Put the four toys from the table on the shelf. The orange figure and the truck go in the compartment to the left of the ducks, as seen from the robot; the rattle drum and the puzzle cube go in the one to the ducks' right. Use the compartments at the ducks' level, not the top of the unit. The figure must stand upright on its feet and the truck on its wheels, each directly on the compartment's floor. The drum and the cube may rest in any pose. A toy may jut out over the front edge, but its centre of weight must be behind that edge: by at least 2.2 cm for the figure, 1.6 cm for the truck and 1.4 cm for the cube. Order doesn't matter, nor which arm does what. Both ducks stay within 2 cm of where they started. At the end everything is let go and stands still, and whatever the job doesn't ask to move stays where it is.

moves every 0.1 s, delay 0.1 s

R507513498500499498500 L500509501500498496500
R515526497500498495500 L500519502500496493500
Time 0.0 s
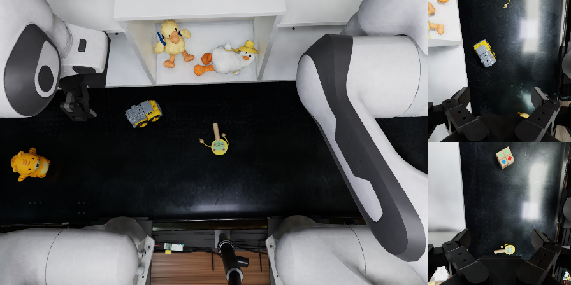C577 R556651315501600500504500400085e557566197 L434653313501600498499498400085e432566196

R528549494501495490500 L500535504501492486500
R539568491501492486500 L500549505501489481500
R546581489501489482500 L500562506502487477500
R548587487501486480500 L500568506502486475500
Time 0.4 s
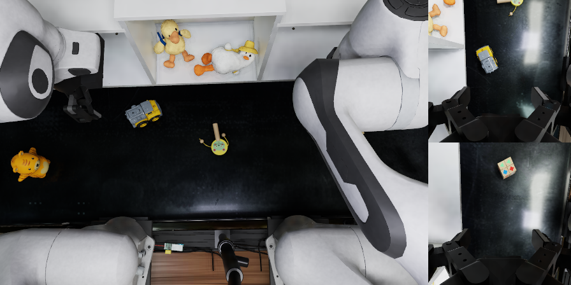C577 R563663314510599502507502400085e556566198 L433661314513599500506499400085e430565199

R545584488501484478500 L500571507504485475500
R541579488502483478500 L501572507504485475500
R533567490502486481500 L500568507505485477500
R525557492502488485500 L499565507505486479500
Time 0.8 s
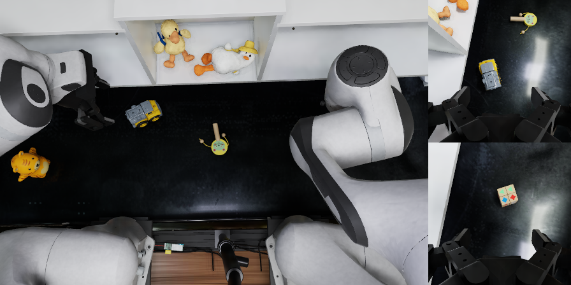C577 R577685311532594509523501403085e550562208 L434679317539592508521500402085e425561210

R518548494502490489500 L497558506505488483500
R514542497502491491500 L496553506504490486500
R513541497502491492500 L495549506504491488500
R513540498503491492500 L494546507505491489500
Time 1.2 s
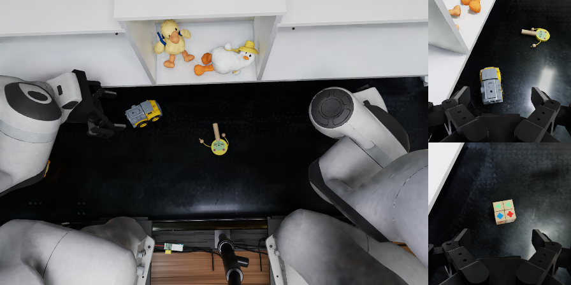C577 R585697309546587517535500406085e548559224 L435694318556581520534499406085e420559228

R513541501504490492500 L493543509505492490500
R513543504505490492500 L493542509505493490500
R514542505505491492500 L493539510505494491500
R513540506505491492500 L493537510505494492500
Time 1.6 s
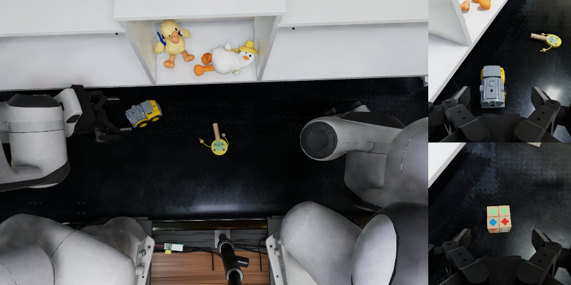C577 R590706306553580526545499411085e552558238 L435705319563572530544500410085e424560246

R507531507503494496500 L493528508503497495500
R502522507502497499500 L493519505502498498500
R499514507 L493511505
R499508507 L495504505
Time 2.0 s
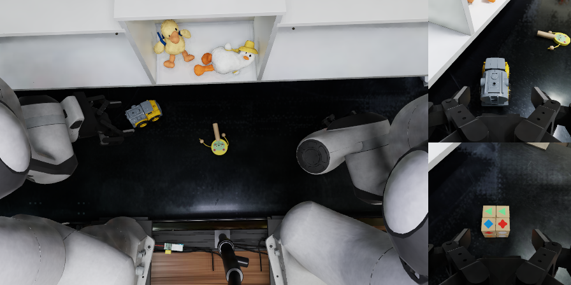C577 R593713306556577531550499413085e560559250 L434712320565568533546499411085e428563260

R499505506 L497501504
R499505504 L498501503
R499505503 L498501501
R500504501 L499502500
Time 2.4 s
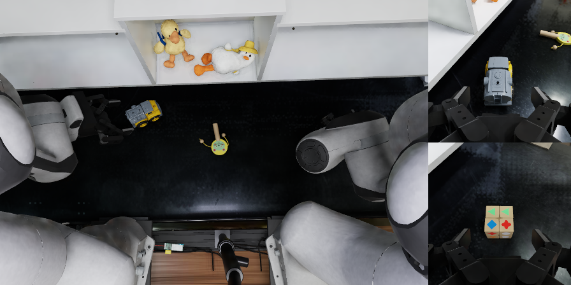C577 R593714308556577532550500414085e561560252 L433713321565567535547500412085e429564262

R500503500
hold
hold
hold
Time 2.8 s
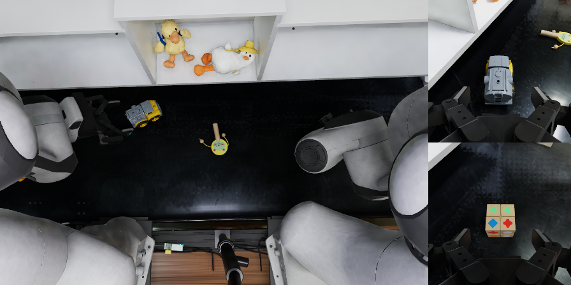C577 R592715308555577532550500414085e562560254 L433713321565567535547500412085e429565263

R501499499
R501499499
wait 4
R506507504 L508507505500501500500
R512515508500501499500 L515515510500502500500
R517523511 L523524514
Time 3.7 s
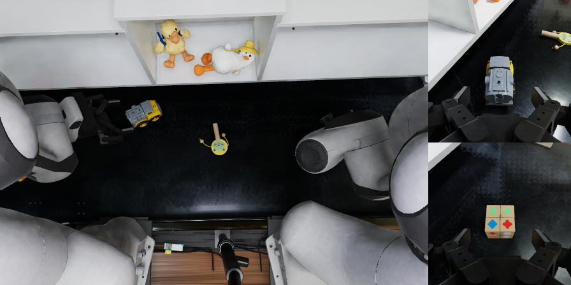C577 R593715308556576533551500414085e563561255 L433713321565566536548501412085e430565264

R520532513 L528532515498503501500
R518534511498502502500 L526533512498503501500
R517533509498502502500 L522531510498503501500
R512525505498502502492 L513522506498502501500
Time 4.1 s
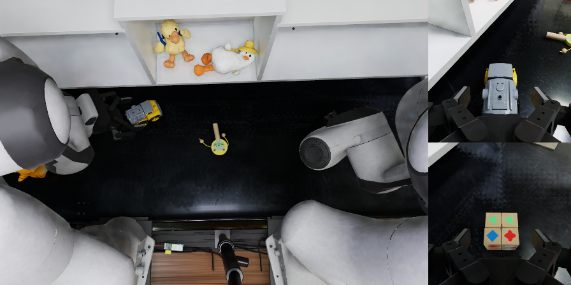C577 R598721312557575534550500414085e569564262 L441719326566566536547501412085e435569272

R507517503498501502492 L505514503
R504510501499501501489 L502507502499501501493
R503505500499501500495 L501503501500501500493
R502503500499501500490 L502502501500501500491
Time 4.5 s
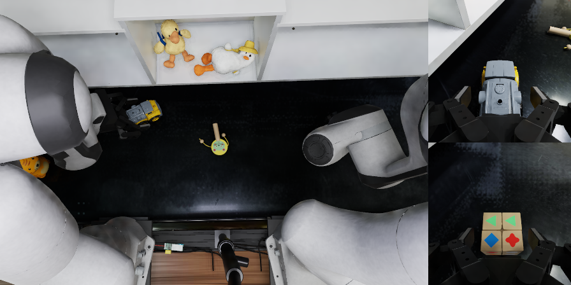C577 R600725313556576532550500413074e574567267 L443723327566567534546500411080e438572277

R502503499499501500494 L502502500
R502503499499500500460 L502502500500500500460
R501502499499500500460 L502502500500500500460
R500502500499500500460 L501501500500500500460
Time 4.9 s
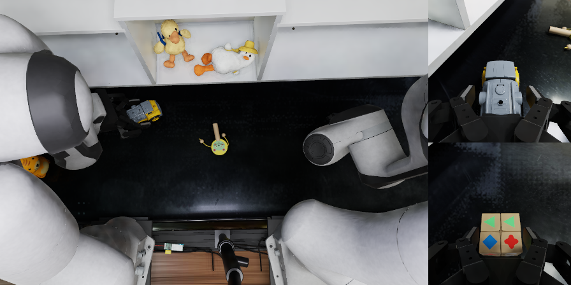C577 R601726313556576532549500413057e575567267 L443724327566567534546500411067e438572277

R499501501500499500460 L500501500500500500460
R498489502500498500460 L500486498499497500460
R499478502500497499460 L499472496499494500460
R501460511501494498460 L499447492499488500460
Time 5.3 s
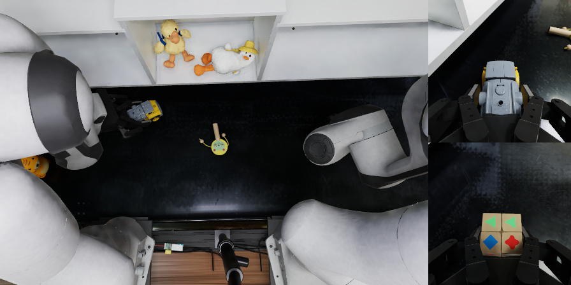C577 R601726313556576531549500413046e574567267 L443723327566567534546500411057e437571276

R504442520501492497490 L500422488500484500490
R508431533502490496490 L497407485501480499490
R510426542503489495490 L495401483502479497490
R511429551504489495490 L484415488504480495490
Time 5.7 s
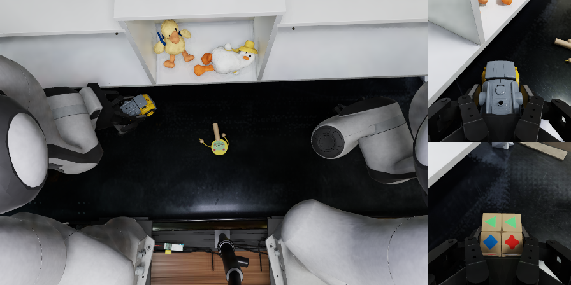C577 R603715320555575536555499417046e569563260 L440711327557571541558500419057e431563258

R511435554504488496490 L474431496505481495490
R508450561503488496490 L464457513505481496490
R506462567503488497490 L458479527502481497490
R501481567502490498490 L466497547500481498490
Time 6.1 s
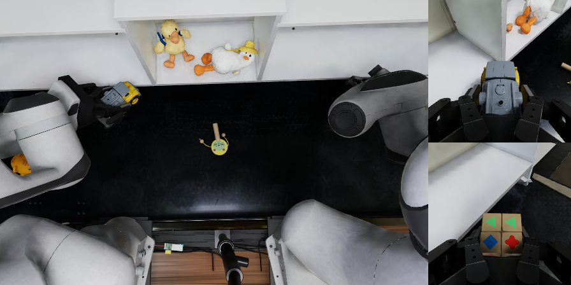C577 R608698337555570546564500423046e564560252 L432693329550567554572501431057e420559232

R496496566501491499490 L473507566498480499490
R494508557499492500490 L483513571498483500490
R494514550499494500490 L491518569497487501490
R495517538499495500490 L496523553497492502490
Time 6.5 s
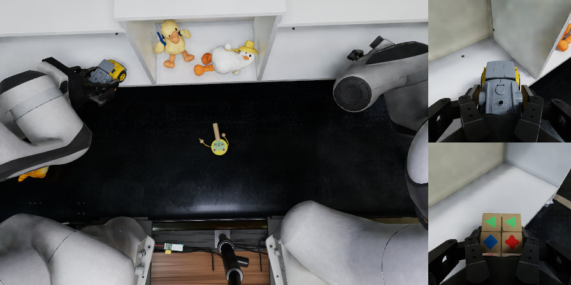C577 R608694354553567553571500429046e568562258 L424691344541565565585500447057e424559242

R496517529500496500490 L497525540497494502490
R497516517 L497524523498495501490
R497513509 L498522511499497500490
R497506505 L498514504
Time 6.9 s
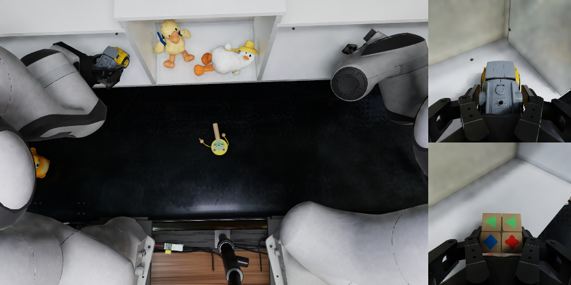C577 R608700361551568553573499431046e572566266 L424698355536567565588500452057e431562257

R496500505 L498506501
R496495505 L498500502
R496495505 L498498501
R496495505 L498498501
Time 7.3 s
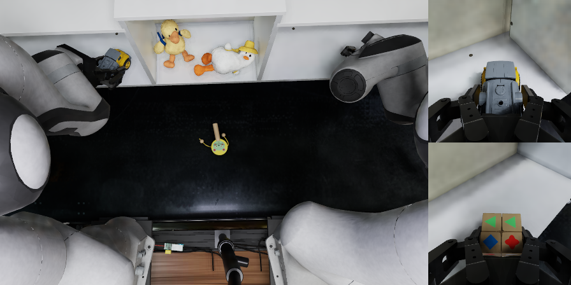C577 R608702361551568553573499432047e573567268 L424701356535567565588500452057e433564261

R496495505 L498498501
R497495504 L498498501
R498496503 L498498501
R500497501 L498498501
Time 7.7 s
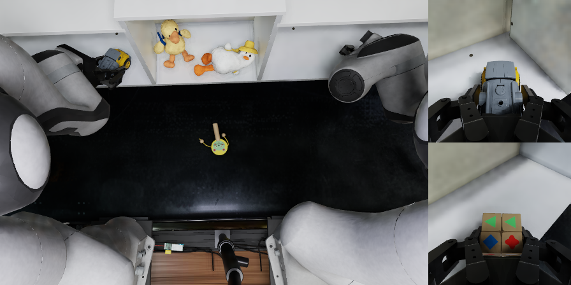C577 R607702362550567554574500432047e573567268 L424701356535567565588500453057e433564261

R501497500 L499498501
R502498499
R502498498
R501498498
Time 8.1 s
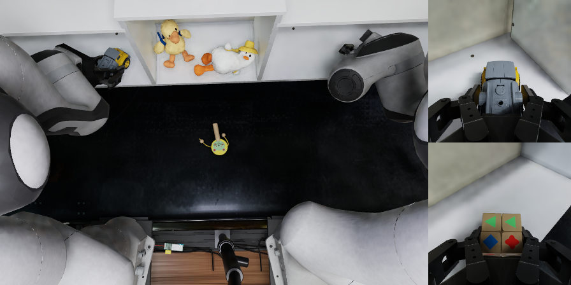C577 R607702362550567555574500432047e573567268 L424701356535567566588500453057e433564261

R501498498
R501498498
R500498498
R500498499
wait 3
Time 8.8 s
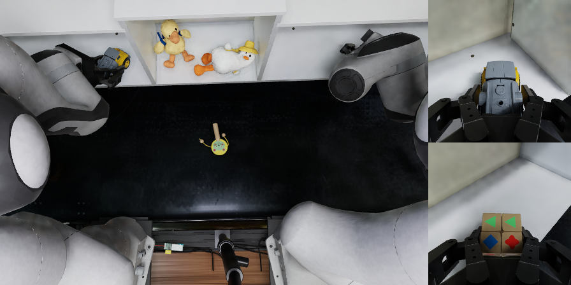C577 R607701362550567555573500432047e573567268 L424701356535567566588500453057e433564261

R499501498
R499501498
R499501498
R499501498499500500532 L500499499500500500528
R499501498499500500532 L500499499500500500528
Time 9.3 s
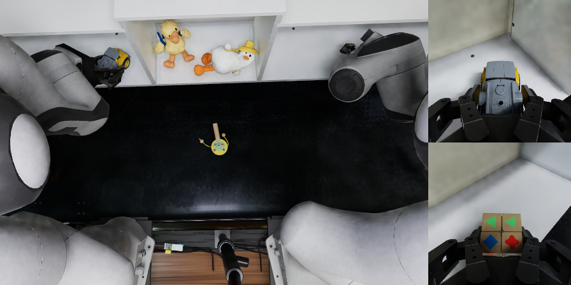C577 R607701362550567555574500432047e573567267 L424701356535567566588500453057e433564261

R493496491499500500532 L494493488500500500528
R486491484499500500524 L488488477500500500521
R472486472499499500515 L479480457498502501512
R460481462499499500506 L472474439495505503500
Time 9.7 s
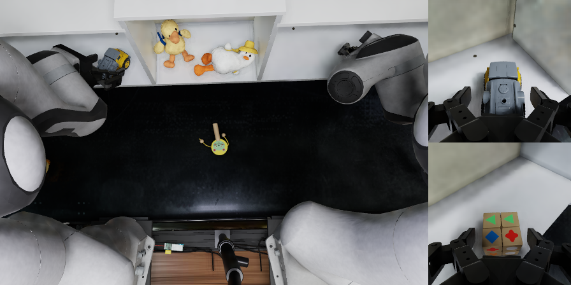C577 R605701360550567555574500433075e571566266 L422699355535567566589500454084e431563258

R447487459498495501500 L473476438491509505500
R437493459498491502500 L478479445488512506500
R431501461497487503468 L484485456486515509500
R428507464497485504468 L487492464484516511500
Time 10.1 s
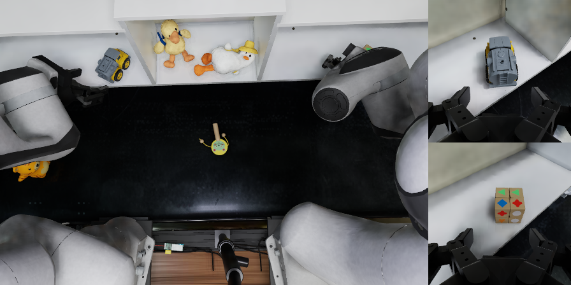C577 R591698350546569556579498438076e564562258 L414695340537574556583500444085e423559244

R428510466497484504471 L486496467483517514500
R428512468497483504481 L485499468483517516500
R428512469497483503491 L482500467483517519500
R427512470497483503500 L481500466483518521500
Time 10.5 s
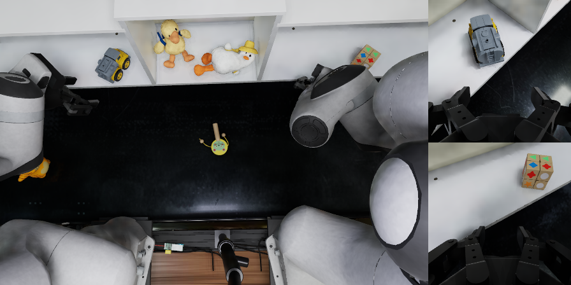C577 R570702340534573560588498452046e557560252 L410694331536586535570499429085e421559234

R427512470496482503500 L480500463482518525500
R427512470496482503500 L479499462481518528500
R427513470496482503500 L477499459480517532500
R427513470496482503500 L475498458481516535500
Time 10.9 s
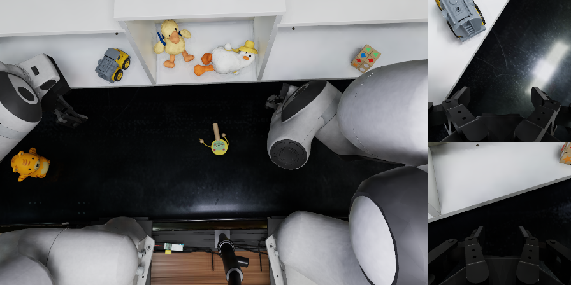C577 R550707330522576561595498469046e552559250 L404694320519598511554499416085e425558230

R426514469495483503500 L472498456481514539500
R426515469495483503500 L471497456483513542500
R425517469494484503500 L470496456484510545500
R424519468493484503500 L470495457485509546500
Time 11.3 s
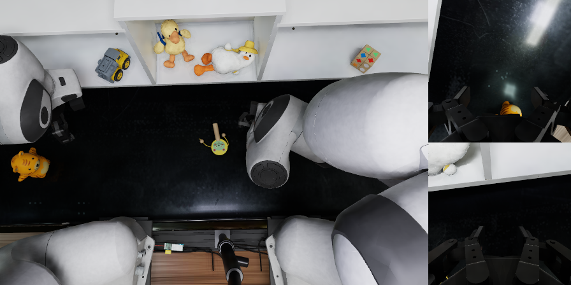C577 R529710321509578562599498488046e548560250 L397695307482598489539497408085e432558227

R428520470493485502500 L471495459487508547500
R432520473493486501500 L472494462489508546500
R440519480494488501500 L476495470492507540500
R446518484495489500500 L480498478494506533500
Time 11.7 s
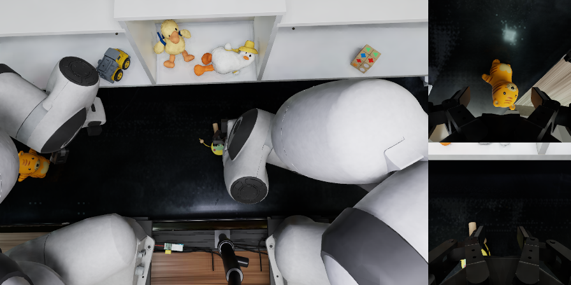C577 R511713311498582558600499505046e545560252 L389693294441577477532496405085e438558228

R462515491496493500500 L487501490497504521500
R475512496497497500500 L492503498500503511500
R485509500 L496504504502502505500
R490508502 L496502506502502503500
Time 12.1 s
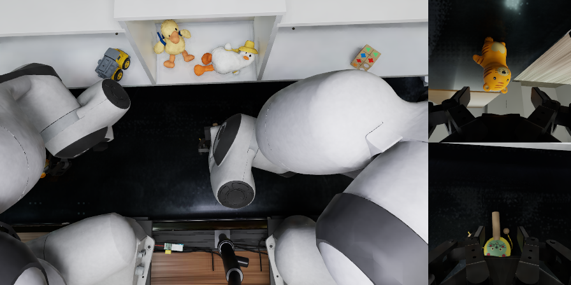C577 R502716308493583555599500512046e544562256 L386693288426562475530497405085e439558232

R491506502 L497501507502502503500
R491506502 L497501507502502503500
R492506502 L498502506502502502500
R494505501 L500503505
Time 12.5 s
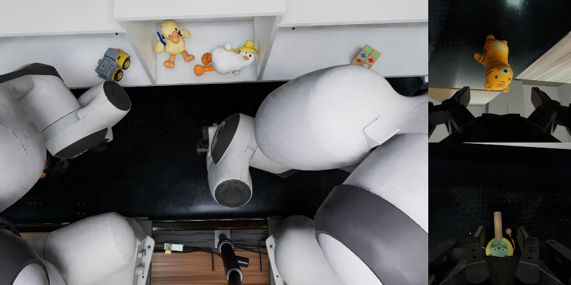C577 R500716308494583555599500512046e544562258 L385693288424560476529499404085e439558233

R498504501 L500503504
L501502503
L501501502
R501498500
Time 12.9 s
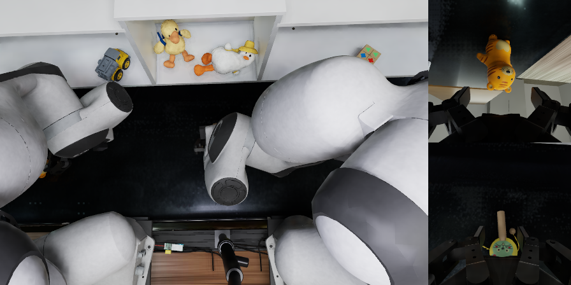C577 R499718308494584554599500512046e544563261 L385693289423560477528500404085e439558234

R501497500
R500497500
R500497500
R501497500
R501497500
R501497500
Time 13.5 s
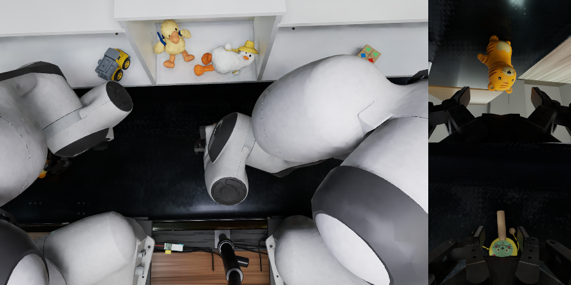C577 R499718308494584554599500512046e544563261 L385693290423560477528500404085e439558235

R501497500
R501498500
hold
R501500498
R501500497
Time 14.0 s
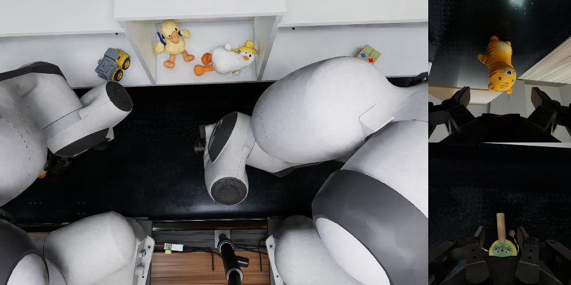C577 R499717309494583555599500512046e544563261 L385693290423560478528500404085e439558235

R501500497
R501500497
R500500498
hold
hold
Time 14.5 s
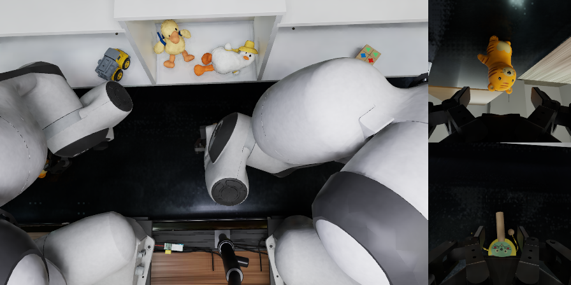C577 R499717308494584554599499512046e544563260 L385693290423560477528500404085e439558235

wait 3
R499508506500499500500 L491506496
R499516511500498500500 L482513493
R498524517 L467524488
R497532522 L457534485
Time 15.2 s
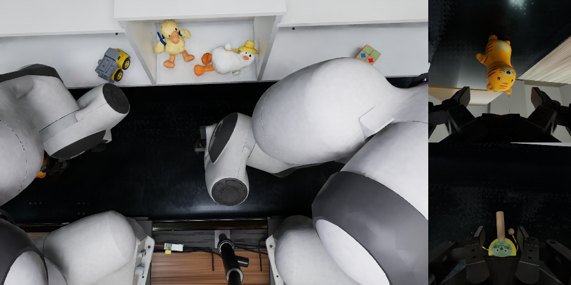C577 R500718309494584555599499512046e544564261 L383694288423560478527500404085e438558235

R496535522 L458539486
R495536520 L463541488
R495529515498498501495 L471536495
R495522511499498501495 L476531501
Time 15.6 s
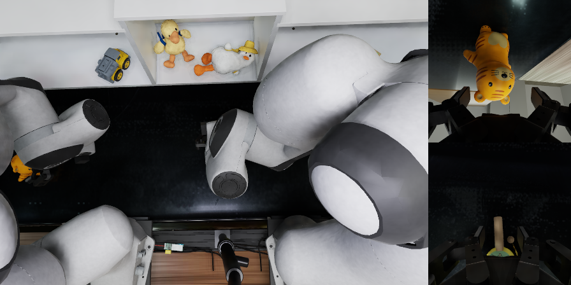C577 R500723313494583555599499512046e545567270 L371702282423560477528499404085e431559243

R496516510499498500492 L484522506
R497512509500498500495 L490516508
R499510509501498500492 L495511509
R499509508501498500495 L496508509
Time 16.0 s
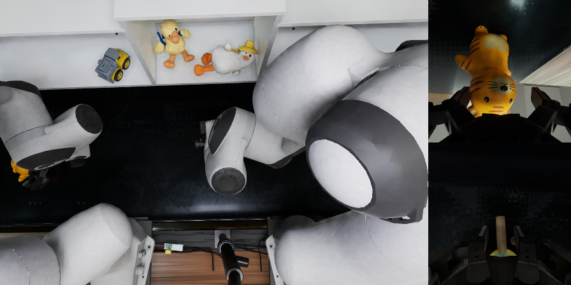C577 R499726313493584554599500513036e545570275 L367706281424561476528498404085e424560249

R500509507500498500465 L496507508502500501494
R500508504500499500468 L496507508502500502494
R500505503499500500471 L497507506501500501460
R500502501500500500481 L498506504500500501460
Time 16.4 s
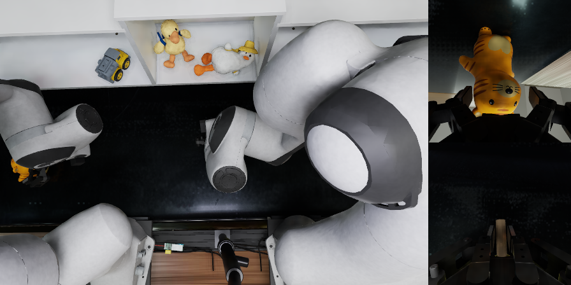C577 R498728315492584554599500514017e546571277 L366707282424561478528500404077e423561250

R503487501500502500486 L498503501500500501460
R505473500501503500486 L498500500500500501460
R522458506503507500486 L498498499499500501460
R538443510505511500490 L499498498499499501460
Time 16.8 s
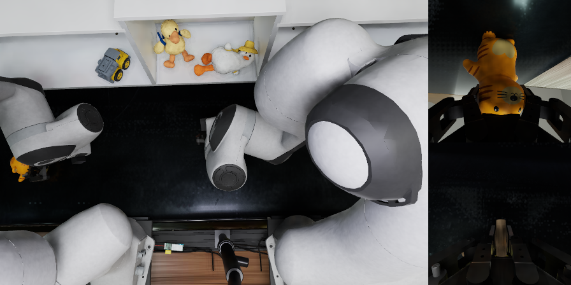C577 R499727316493584554599500513014e546571276 L366709283424561478528500404050e422562253

R561440515507514499490 L499484500499503501460
R578441517509516499490 L499470502499507501460
R588446517509518499490 L498451520499517501490
R591451516510518500490 L498435537500526501490
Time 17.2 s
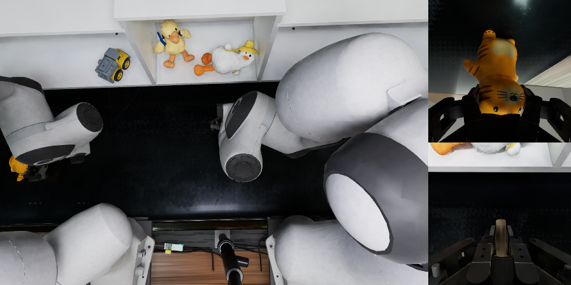C577 R513715324499581559600499502014e549564263 L365707284423560479526499403050e423561250

R590454516509518500490 L498429557501533501490
R587456515509518500490 L499429567501537501490
R584456515509518500490 L501436573501539501490
R581457515509518500490 L501443578500539501490
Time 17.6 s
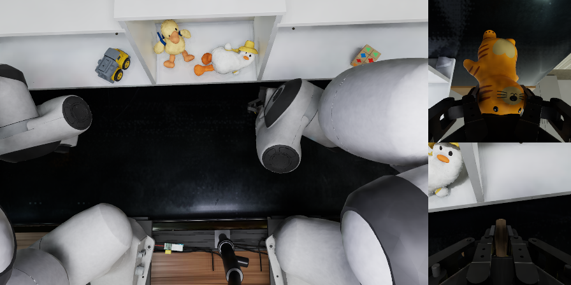C577 R540705332512575565599498485014e551559250 L362691301420560503496500400050e432558237

R577459520508518500490 L501457585499539501490
R574462526508517501490 L501468591499538501490
R556472539508515501490 L502485589498533501490
R539481550507514501490 L502499586498529500490
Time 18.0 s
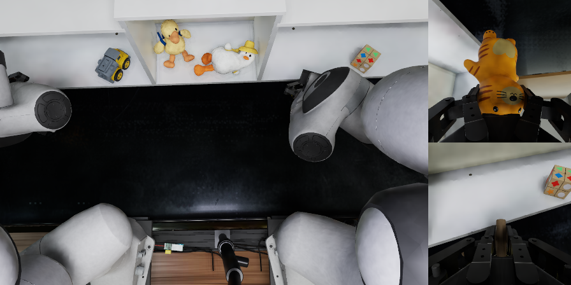C577 R565695340525569568594497467014e554559246 L361678325425558533460500408050e433558234

R517493555505511501490 L503509575498524499490
R503505557503509501490 L504514567498520498490
R495514547502507501490 L505516551499515498490
R491519537501506501490 L506516538499512498490
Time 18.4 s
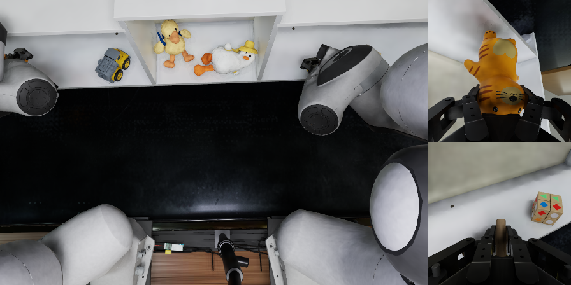C577 R575692355534564569590498457014e558560253 L360679344434558548440498420050e425560245

R487520522501504502490 L507515522500508498490
R485517512501502502490 L508513511500506498490
R485509506 L508506506501504498490
R487500504502502502490 L508499505501503499490
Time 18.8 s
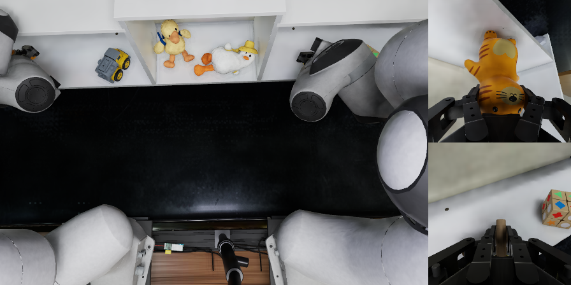C577 R575700361536565567589497455014e562564264 L360685350438559552435498424050e420562253

R488493504502501502490 L508496504
R488490504503501502490 L508496505
R488490503503501502490 L508496504
R488491503503501502490 L508496504
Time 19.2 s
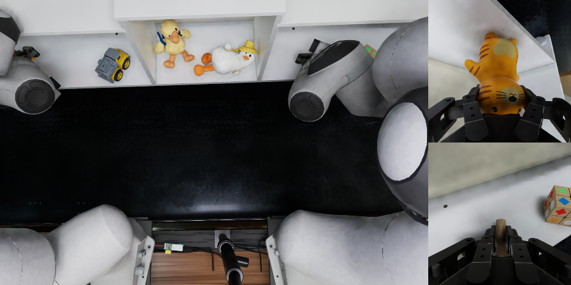C577 R574701361536565567589497455014e563564265 L360686350438559552434498425050e419562254

R489491502502502502490 L508496504
R493492501 L507496504
R498492500 L506497502
R501494499 L504497500
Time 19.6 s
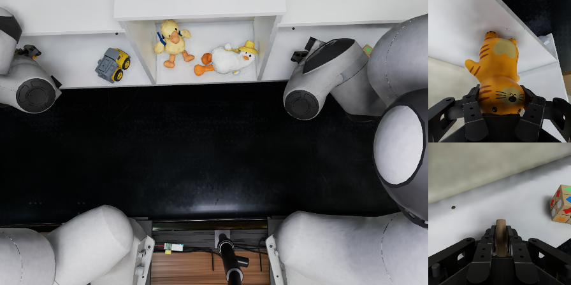C577 R571700363535565567589500454014e562564265 L361685351439559553433498425050e419562254

R503496498 L502498499
R502499496 L500497498
R502501495 L499497497
R502502495 L498497497
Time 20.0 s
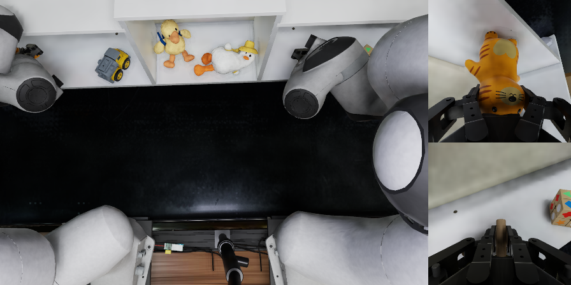C577 R571699363536564568588500453014e561564264 L362686352440559554433499426050e420562254

R502501496 L498497498
R502501498 L498498498
R502500499 L498498498
L499499498
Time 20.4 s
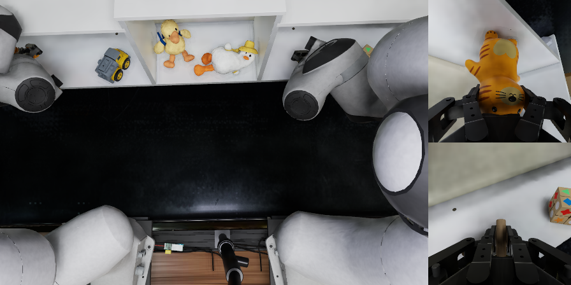C577 R571699362536564567588500453014e561564264 L362685352440559554433499426050e420562254

L499499498
hold
hold
hold
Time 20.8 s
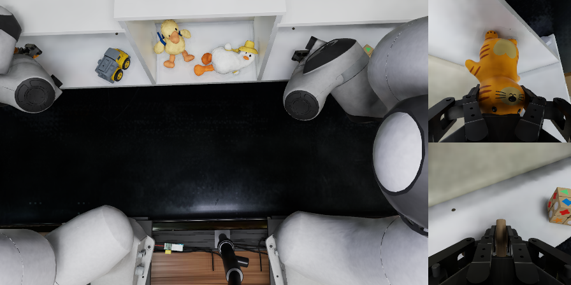C577 R571699362536564567588500453014e561564264 L362685351440559554433499426050e420562253

hold
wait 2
R500500500500499500528 L499500500500499500536
R499500500500499500528 L499500500500499500536
R494495491500499500527 L508491492500500500536
